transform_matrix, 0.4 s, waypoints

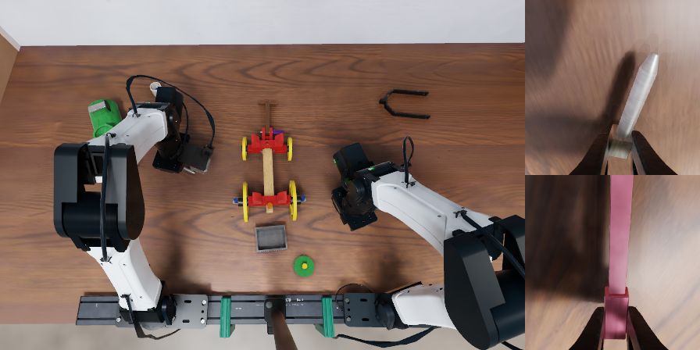R 222 -179 28, -3 -1 -100, -93 -38 3, 11. L 364 261 24, 0 12 -99, -98 20 3, 14. Camera 56 27 794, 34 0 -94, 0 -100 0
right matrix: 0.378 -0.926 -0.027 0.222 -0.926 -0.378 -0.010 -0.179 -0.001 0.029 -1.000 0.028; gripper: 0.011
left matrix: -0.202 -0.979 -0.003 0.364 -0.972 0.200 0.120 0.261 -0.116 0.027 -0.993 0.024; gripper: 0.014

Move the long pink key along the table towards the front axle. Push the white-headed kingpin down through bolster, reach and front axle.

right matrix: 0.702 -0.712 0.000 0.242 -0.712 -0.702 -0.007 -0.184 0.005 0.004 -1.000 0.036; gripper: 0.000
left matrix: 0.183 -0.983 0.014 0.375 -0.980 -0.182 0.082 0.255 -0.078 -0.028 -0.997 0.037; gripper: 0.000
